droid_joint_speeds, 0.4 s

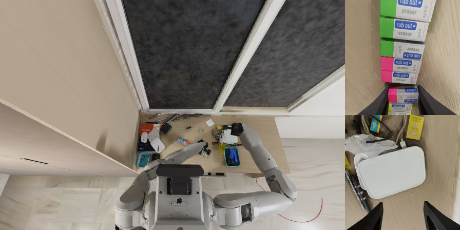R joints -17 -68 32 95 18 -28 62, 547 -493 158, 26 -6 -96, 95 -19 27, 48. L joints 27 -1 -65 -76 -72 37 92, 414 -196 15, 3 8 -100, -91 42 0, 34. Camera 78 29 1425, 44 0 -90, 0 -100 0

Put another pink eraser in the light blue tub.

[0.00, 0.00, 0.00, 0.00, 0.00, 0.00, 0.00, 0.46, -0.10, 0.31, 0.07, -0.64, -0.13, 0.30, 0.06, 0.70]
